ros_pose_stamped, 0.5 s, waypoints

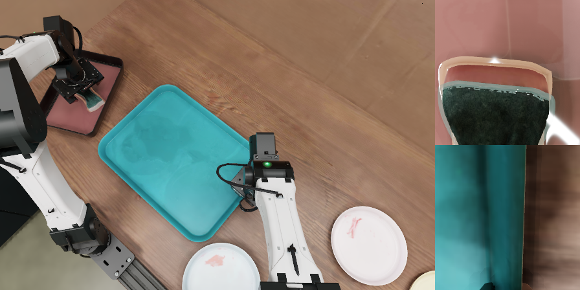R 334 46 17, -2 14 -99, 0 -99 -14, 11. L 259 595 38, 3 21 -98, 100 -7 1, 71. Camera 167 7 761, 27 23 -93, 65 -76 0
right_pose: {position: {x: 0.3335, y: 0.0462, z: 0.0175}, orientation: {x: -0.997, y: 0.000, z: 0.010, w: 0.071}}
right_gripper: {position: 0.0113}
left_pose: {position: {x: 0.2592, y: 0.5947, z: 0.0376}, orientation: {x: -0.728, y: -0.677, z: -0.082, w: 0.069}}
left_gripper: {position: 0.0710}

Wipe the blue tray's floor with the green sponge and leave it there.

right_pose: {position: {x: 0.3339, y: 0.0464, z: 0.0175}, orientation: {x: -0.998, y: 0.002, z: 0.010, w: 0.068}}
right_gripper: {position: 0.0000}
left_pose: {position: {x: 0.2522, y: 0.5871, z: 0.0262}, orientation: {x: -0.731, y: -0.676, z: -0.069, w: 0.068}}
left_gripper: {position: 0.0720}
